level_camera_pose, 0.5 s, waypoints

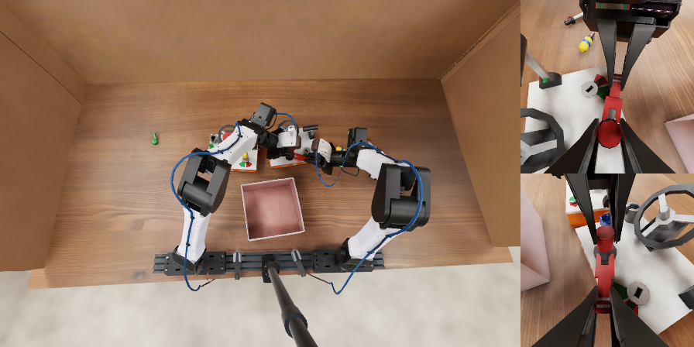R 183 835 330, -79 56 23, 28 0 96, 13. L 117 813 349, 76 64 -8, -10 0 -99, 23. Camera 899, 0 95 31, 100 0 0
R546709333421556523528500596013 L529703337576564492490500401023

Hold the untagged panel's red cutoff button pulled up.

R545710333421556524528500596000 L529703337577563493490501401000
